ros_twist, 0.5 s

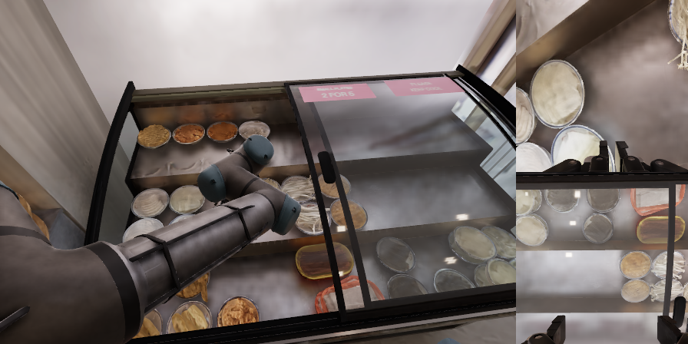R 373 -471 616, 47 -1 -88, 1 100 -1, 87. L 626 123 251, 18 41 -90, -36 -82 -44, 11. Camera 135 52 923, 67 -8 -74, -12 -99 0

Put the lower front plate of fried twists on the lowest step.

right_twist: {linear: {x: 0.000, y: 0.000, z: 0.000}, angular: {x: 0.00, y: 0.00, z: 0.00}}
right_gripper: {position: 0.088}
left_twist: {linear: {x: 0.275, y: 0.085, z: 0.050}, angular: {x: 0.01, y: 0.01, z: -0.76}}
left_gripper: {position: 0.011}
